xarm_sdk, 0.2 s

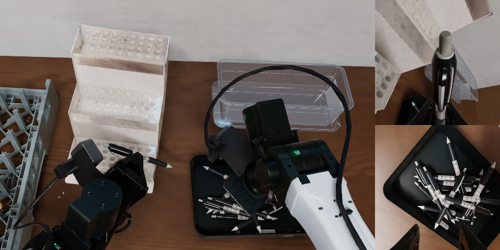R 318 -185 186, 32 6 -94, 65 -74 17, 32. L 361 8 198, 89 -36 -28, 6 -52 85, 9. Camera 2 -7 879, 53 -10 -84, -4 -100 9
right.set_servo_cartesian([318.2, -184.7, 186.2, 169.6, -16.1, 44.2])
right.set_gripper_position(291)
left.set_servo_cartesian([360.6, 8.0, 198.4, 108.4, -26.2, 59.6])
left.set_gripper_position(84)

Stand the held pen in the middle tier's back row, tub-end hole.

right.set_servo_cartesian([310.3, -227.2, 162.4, 177.6, -22.9, 11.6])
right.set_gripper_position(302)
left.set_servo_cartesian([382.7, 15.4, 251.4, 118.6, -52.8, 38.5])
left.set_gripper_position(0)
